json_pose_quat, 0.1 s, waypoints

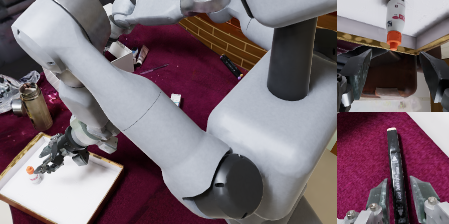R 780 -125 20, 37 46 -81, 78 -63 0, 26. L 510 293 95, 59 44 -68, -60 80 0, 53. Camera -109 495 899, 41 -53 -74, -79 -61 0
{"right": {"position": [0.780, -0.125, 0.020], "rotation": [0.133, -0.858, -0.409, -0.279], "gripper": 0.026}, "left": {"position": [0.510, 0.293, 0.095], "rotation": [0.378, -0.289, 0.871, 0.125], "gripper": 0.053}}

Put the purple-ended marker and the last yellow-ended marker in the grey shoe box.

{"right": {"position": [0.780, -0.126, 0.020], "rotation": [0.133, -0.859, -0.406, -0.282], "gripper": 0.027}, "left": {"position": [0.509, 0.293, 0.095], "rotation": [0.375, -0.290, 0.872, 0.124]}}
